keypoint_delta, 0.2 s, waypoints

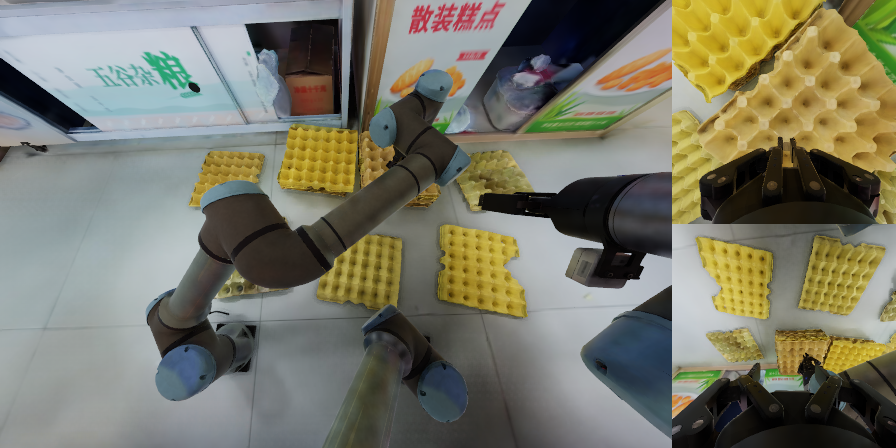R 310 325 157, 4 86 50, -100 1 5, 87. L 208 604 425, 0 100 0, 70 0 71, 13. Camera 759, -2 94 33, 100 2 0

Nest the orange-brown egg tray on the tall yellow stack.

R500500500505500500496500500 L499501500524500522480501479
